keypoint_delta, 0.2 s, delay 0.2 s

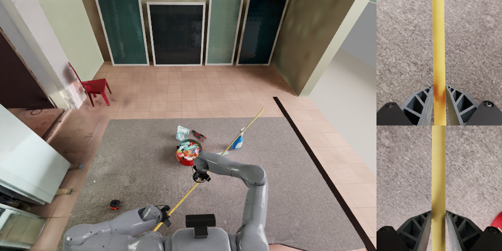R 101 1127 559, 0 100 2, -70 -1 71, 15. L -122 1200 339, 30 91 29, 70 0 -72, 14. Camera 1326, 1 72 69, 100 -1 0

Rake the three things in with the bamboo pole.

R476503510493499511511500488 L489505498488499515506499493
